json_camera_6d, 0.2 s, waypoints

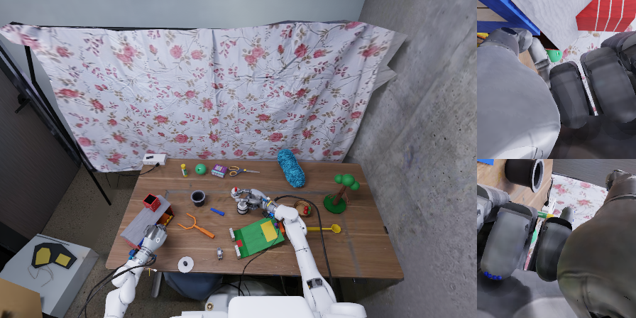R -10 200 1223, -98 20 -10, 15 24 -96, 46, tips -61 -140 231, -59 -195 231, -26 -143 131, -7 -150 124, 12 -154 121. L -410 343 1206, -46 -29 84, 60 -80 5, 0, tips -46 161 220, -48 166 221, -20 146 129, -1 149 124, 18 153 119. Camera 1251, 0 -66 -75
{"right": {"position": [-0.010, 0.200, 1.223], "rotation": [0.164, 0.951, 0.262, 0.146, 0.239, -0.960], "gripper": 0.046, "thumb": [-0.061, -0.140, 0.231], "index": [-0.059, -0.195, 0.231], "middle": [-0.026, -0.143, 0.131], "ring": [-0.007, -0.150, 0.124], "little": [0.012, -0.154, 0.121]}, "left": {"position": [-0.410, 0.343, 1.206], "rotation": [-0.657, -0.524, -0.542, 0.597, -0.801, 0.049], "gripper": 0.000, "thumb": [-0.046, 0.161, 0.220], "index": [-0.048, 0.166, 0.221], "middle": [-0.020, 0.146, 0.129], "ring": [-0.001, 0.149, 0.124], "little": [0.018, 0.153, 0.119]}}

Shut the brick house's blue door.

{"right": {"position": [0.023, 0.192, 1.220], "rotation": [0.160, 0.951, 0.263, 0.134, 0.243, -0.961], "gripper": 0.048, "thumb": [-0.061, -0.141, 0.231], "index": [-0.059, -0.195, 0.231], "middle": [-0.026, -0.142, 0.131], "ring": [-0.007, -0.150, 0.124], "little": [0.012, -0.154, 0.121]}, "left": {"position": [-0.384, 0.335, 1.186], "rotation": [-0.656, -0.532, -0.536, 0.606, -0.794, 0.048], "gripper": 0.000, "thumb": [-0.046, 0.160, 0.220], "index": [-0.048, 0.166, 0.221], "middle": [-0.020, 0.146, 0.129], "ring": [-0.001, 0.149, 0.124], "little": [0.018, 0.153, 0.119]}}
